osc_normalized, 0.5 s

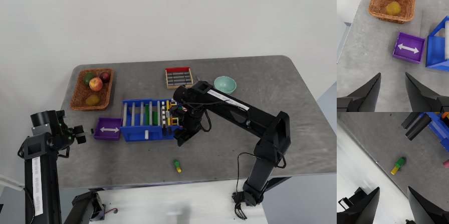R 198 -54 169, -28 27 -92, 63 -68 -39, 43. L 233 349 226, 58 8 -81, 16 -99 2, 35. Camera -134 23 865, 57 -4 -82, -8 -100 -1

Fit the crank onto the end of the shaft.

[-0.143, 0.091, -0.266, -0.294, -0.290, -0.392, 0.02, 0.000, 0.000, 0.000, 0.000, 0.000, 0.000, 0.21]
